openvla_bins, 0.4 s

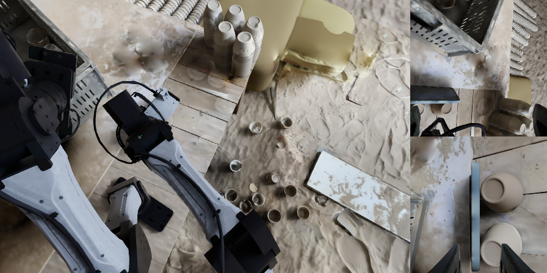R -152 -44 699, -15 -26 95, 80 53 27, 34. L -269 -94 482, -24 -39 89, 24 -91 -34, 96. Camera 785, 0 -33 -94

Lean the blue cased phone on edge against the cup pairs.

128 127 128 128 128 128 88 128 128 128 128 128 128 250
